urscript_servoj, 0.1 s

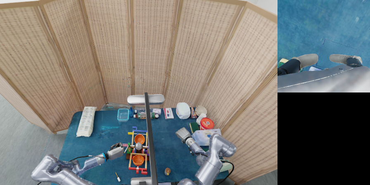R joints 61 -45 -22 -117 -52 58 -31, 398 -330 185, 0 0 -100, 91 42 0, 21, tips -11 100 116, -23 127 134, -28 81 85, -45 83 78, -63 85 72. L joints -40 -47 2 -116 116 58 82, 346 160 243, 82 4 -58, -3 -99 -11, 17, tips -5 94 116, 14 115 144, 16 84 79, 34 90 74, 51 88 66. Camera -97 30 1247, 69 -3 -72, -4 -100 0
servoj([1.0670, -0.7887, -0.3776, -2.0372, -0.9139, 1.0133, -0.5483]) # right
rq_move(203) # right
set_thumb([-0.011, 0.100, 0.116]) # right
set_index([-0.023, 0.127, 0.134]) # right
set_middle([-0.028, 0.081, 0.085]) # right
set_ring([-0.045, 0.083, 0.078]) # right
set_little([-0.063, 0.085, 0.072]) # right
servoj([-0.7014, -0.8122, 0.0301, -2.0172, 2.0167, 1.0041, 1.4370]) # left
rq_move(213) # left
set_thumb([-0.005, 0.094, 0.116]) # left
set_index([0.014, 0.115, 0.144]) # left
set_middle([0.016, 0.084, 0.079]) # left
set_ring([0.034, 0.090, 0.074]) # left
set_little([0.051, 0.088, 0.066]) # left

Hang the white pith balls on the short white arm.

rq_move(189) # right
set_thumb([-0.011, 0.100, 0.115]) # right
set_little([-0.063, 0.085, 0.073]) # right
servoj([-0.7394, -0.7912, 0.0530, -1.9910, 2.1209, 0.9771, 1.4784]) # left
rq_move(218) # left
